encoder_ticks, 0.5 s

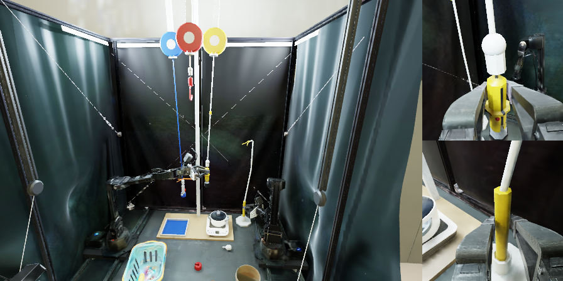R joints -102 11 70 -57 -81 9, 312 -340 137, 70 71 -7, 71 -70 -2, 18. L joints 2 -1 -11 60 24 -59, 105 -78 514, 40 -92 -2, -92 -40 0, 20. Camera -999 -168 1026, 96 6 -28, 6 -100 1
889,2170,2844,1397,1124,2156,18,2074,2033,1919,2731,2324,1378,20

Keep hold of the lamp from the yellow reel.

883,2229,2839,1396,1097,2109,0,2074,2033,1919,2731,2324,1378,0
